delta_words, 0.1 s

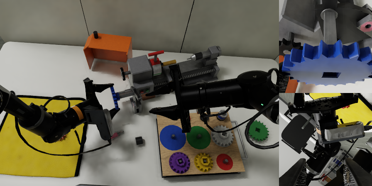R 34 472 251, -89 44 10, 22 61 -76, 37. L -88 615 344, 67 38 64, 20 74 -65, 81. Camera 708, 0 86 51, 100 0 0

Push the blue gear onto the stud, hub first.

R right 0 open 1 L right 8 away 3 tipaway 0 close 41
